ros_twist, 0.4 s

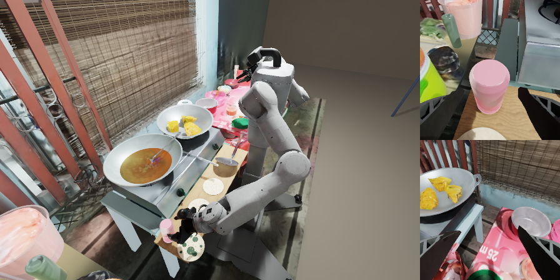R 261 -404 580, 76 29 -58, 37 -93 1, 82. L 193 611 309, 76 13 -64, 17 -99 -1, 78. Camera -119 907 1103, 33 -71 -62, -91 -42 0

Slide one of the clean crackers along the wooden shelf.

right_twist: {linear: {x: 0.000, y: 0.000, z: 0.000}, angular: {x: 0.00, y: 0.00, z: 0.00}}
right_gripper: {position: 0.082}
left_twist: {linear: {x: -0.015, y: -0.031, z: -0.007}, angular: {x: -0.02, y: 0.04, z: -0.05}}
left_gripper: {position: 0.078}
